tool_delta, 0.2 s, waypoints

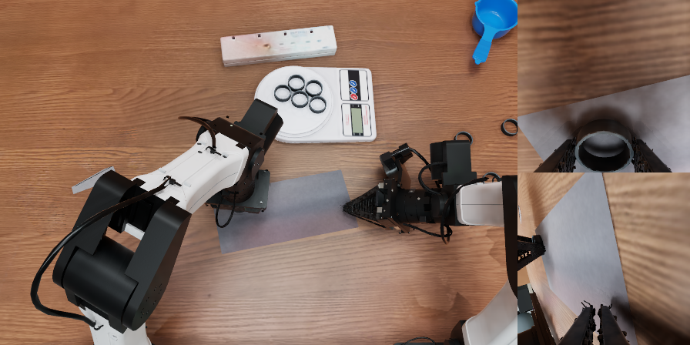R 144 887 246, -84 52 12, 52 85 -8, 0. L -48 881 254, -1 100 -3, 99 1 -11, 30. Camera 901, -1 94 33, 100 1 0

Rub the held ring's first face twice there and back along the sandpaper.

R494529497488501504501 L510506462487510501470
